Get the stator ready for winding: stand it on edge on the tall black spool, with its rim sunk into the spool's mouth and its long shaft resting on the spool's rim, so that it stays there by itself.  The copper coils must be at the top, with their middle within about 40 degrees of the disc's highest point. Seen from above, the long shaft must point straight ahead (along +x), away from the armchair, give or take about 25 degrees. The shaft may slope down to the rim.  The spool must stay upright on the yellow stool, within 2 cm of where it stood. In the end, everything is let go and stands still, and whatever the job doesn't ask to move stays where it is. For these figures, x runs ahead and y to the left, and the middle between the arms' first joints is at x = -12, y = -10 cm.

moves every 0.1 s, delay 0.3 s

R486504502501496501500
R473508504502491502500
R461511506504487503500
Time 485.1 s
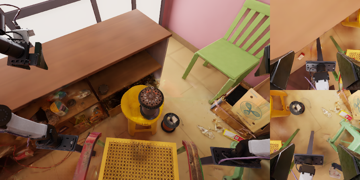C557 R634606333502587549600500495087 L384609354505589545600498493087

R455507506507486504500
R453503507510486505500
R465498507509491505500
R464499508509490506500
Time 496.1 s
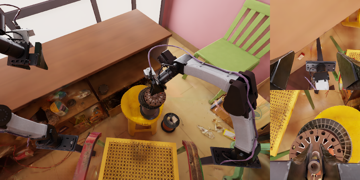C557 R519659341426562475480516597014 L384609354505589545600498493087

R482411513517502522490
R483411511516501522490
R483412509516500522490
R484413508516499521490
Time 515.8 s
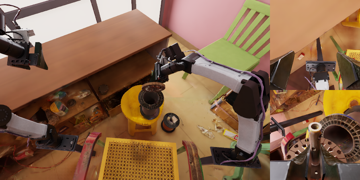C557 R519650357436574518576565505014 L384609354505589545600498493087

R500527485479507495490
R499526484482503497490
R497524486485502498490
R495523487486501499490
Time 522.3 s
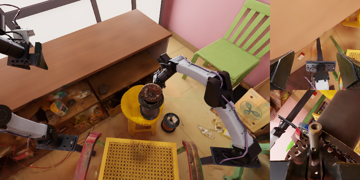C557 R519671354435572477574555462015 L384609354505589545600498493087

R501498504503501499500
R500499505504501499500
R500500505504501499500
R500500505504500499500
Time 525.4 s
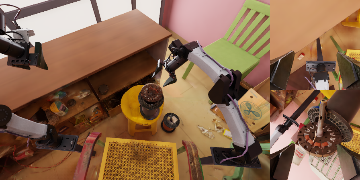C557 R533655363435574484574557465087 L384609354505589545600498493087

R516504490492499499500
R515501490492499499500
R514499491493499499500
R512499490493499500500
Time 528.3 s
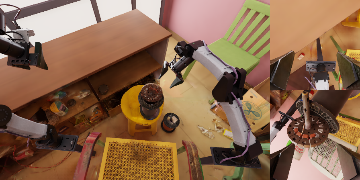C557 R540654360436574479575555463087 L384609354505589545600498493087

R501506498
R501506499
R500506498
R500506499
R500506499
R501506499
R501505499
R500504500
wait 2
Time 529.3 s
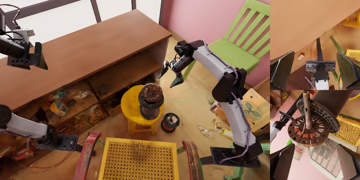C557 R541655360437574477576553462087 L384609354505589545600498493087

R500499502
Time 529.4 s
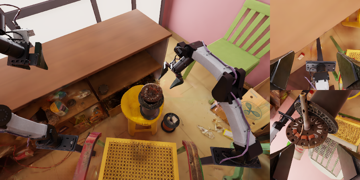C557 R541656360437574477576553462087 L384609354505589545600498493087

done
